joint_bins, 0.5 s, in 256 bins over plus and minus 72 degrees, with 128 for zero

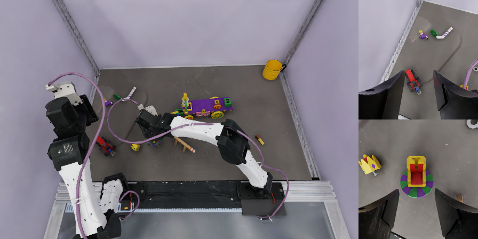R joints 67 127 109 -43 16 32, 239 161 85, 42 33 -85, 52 -85 -7, 60. L joints 17 45 75 -52 -3 -1, 222 384 349, 86 32 -40, 35 -94 -1, 46. Camera -162 12 954, 49 4 -87, 0 -100 -4

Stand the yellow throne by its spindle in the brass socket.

127 134 129 133 127 127 171 128 128 128 128 128 128 133
